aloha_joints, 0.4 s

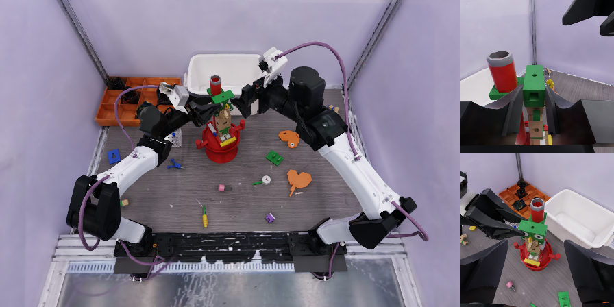R joints 33 79 93 -24 -11 -2, 333 -42 430, 70 70 -14, 71 -70 -1, 86. L joints -21 83 53 51 38 -11, 366 49 348, 48 -83 28, -87 -50 -2, 30. Camera -171 7 968, 49 -1 -87, -1 -100 0
[-0.370, 1.456, 0.917, 0.886, 0.656, -0.199, 0.35, 0.575, 1.373, 1.631, -0.414, -0.198, -0.031, 1.00]

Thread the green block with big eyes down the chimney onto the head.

[-0.350, 1.465, 0.917, 0.917, 0.696, -0.230, 0.17, 0.575, 1.373, 1.631, -0.414, -0.198, -0.031, 1.00]
